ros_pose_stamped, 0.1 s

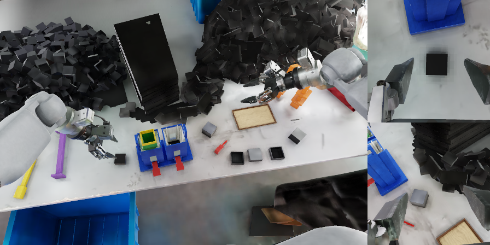R 551 -290 230, 38 66 -65, 85 -53 -4, 69. L 541 196 105, -10 -40 -91, -97 26 -1, 62. Camera 119 69 941, 47 -15 -87, -30 -95 0
right_pose: {position: {x: 0.5509, y: -0.2901, z: 0.2299}, orientation: {x: -0.798, y: -0.434, z: -0.358, w: 0.217}}
right_gripper: {position: 0.0687}
left_pose: {position: {x: 0.5407, y: 0.1958, z: 0.1052}, orientation: {x: 0.594, y: -0.776, z: 0.132, w: 0.164}}
left_gripper: {position: 0.0617}

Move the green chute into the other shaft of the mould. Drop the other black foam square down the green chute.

right_pose: {position: {x: 0.5417, y: -0.2176, z: 0.2246}, orientation: {x: -0.763, y: -0.473, z: -0.362, w: 0.250}}
right_gripper: {position: 0.0692}
left_pose: {position: {x: 0.5460, y: 0.2147, z: 0.0719}, orientation: {x: 0.588, y: -0.786, z: 0.115, w: 0.152}}
left_gripper: {position: 0.0621}
